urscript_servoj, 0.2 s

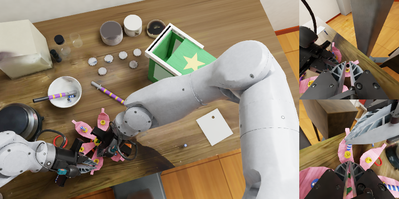R joints -15 -67 -41 -93 21 -12 15, 225 85 41, -26 67 -70, 68 64 36, 0. L joints 13 -27 36 -110 -9 -21 -34, 195 103 79, -28 -62 -73, -75 62 -24, 8. Camera 142 -34 870, 26 -11 -96, -27 -96 4
servoj([-0.2585, -1.1771, -0.7213, -1.6178, 0.3582, -0.2155, 0.2650]) # right
rq_move(255) # right
servoj([0.2277, -0.4629, 0.6271, -1.9176, -0.1485, -0.3590, -0.5964]) # left
rq_move(231) # left

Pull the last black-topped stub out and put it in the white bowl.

servoj([-0.2535, -1.1723, -0.7225, -1.6259, 0.3614, -0.2123, 0.2708]) # right
rq_move(254) # right
servoj([0.2175, -0.4473, 0.6257, -1.9349, -0.1503, -0.3541, -0.6027]) # left
rq_move(255) # left
